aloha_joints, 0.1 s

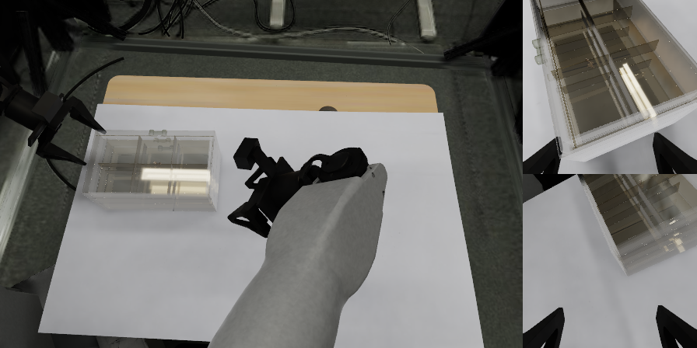R joints -65 -29 87 60 -29 6 92, 579 -70 124, -59 45 -67, 76 59 -28, 73. L joints 26 78 -76 -121 50 3 -2, 382 192 94, 50 -64 -58, -79 -62 0, 72. Camera 508 -273 726, 19 35 -92, 86 -50 -2
[0.448, 1.353, -1.335, -2.110, 0.874, 0.046, -0.040, 0.80, -1.137, -0.506, 1.514, 1.039, -0.511, 0.101, 1.602, 0.81]

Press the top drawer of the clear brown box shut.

[0.445, 1.442, -1.336, -2.118, 0.884, -0.011, 0.009, 0.79, -1.137, -0.506, 1.514, 1.039, -0.511, 0.101, 1.602, 0.80]
